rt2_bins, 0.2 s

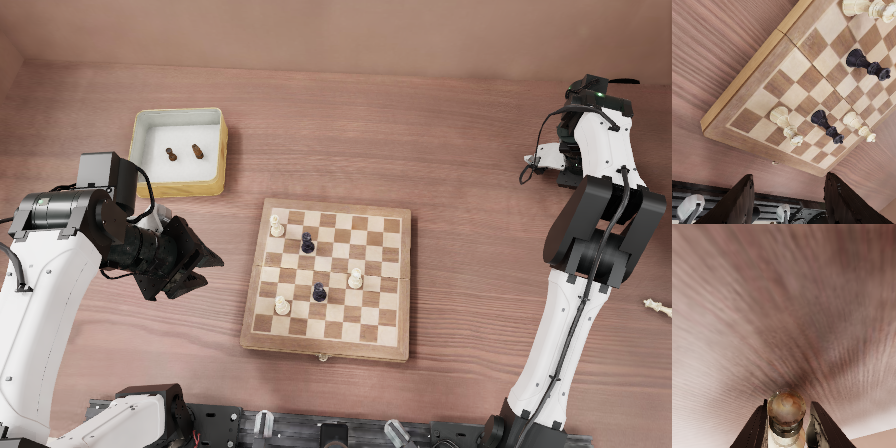R 491 -471 20, -4 -52 -85, 90 -39 20, 16. L 213 199 171, 13 -46 -88, 66 -62 43, 36. Camera 2 -6 809, 42 3 -90, 7 -100 0

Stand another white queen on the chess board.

0 127 130 140 129 128 128 233 128 128 128 128 128 128 161
